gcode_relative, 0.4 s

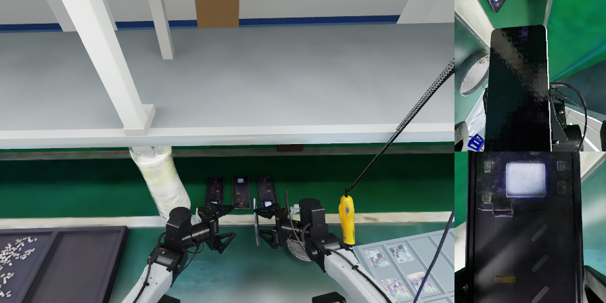R 250 -57 159, 41 81 -42, -54 -15 -83, 80. L 238 37 187, 44 -86 -27, 54 1 84, 97. Camera -54 38 839, 68 1 -74, 0 -100 -2

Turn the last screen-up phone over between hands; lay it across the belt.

T1 G91 G1 X65.0 Y-62.0 Z-25.1 A-25.7 B-7.2 C8.5 S64.1
T2 G91 G1 X4.2 Y9.6 Z9.0 A-1.0 B-1.5 C1.6 S98.2
